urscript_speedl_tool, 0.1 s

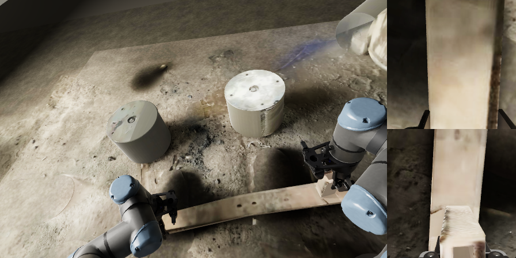R 253 726 311, 0 100 -1, -14 1 99, 39. L -305 803 245, 1 100 -1, 16 -1 -99, 71. Camera 848, -19 76 62, 97 24 0

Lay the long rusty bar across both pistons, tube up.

speedl(in_tool([0.002, 0.002, -0.014, 0.00, 0.00, 0.00]), a=5) # right
rq_move(179) # right
speedl(in_tool([0.000, -0.001, -0.018, 0.00, 0.00, 0.00]), a=5) # left
rq_move(93) # left
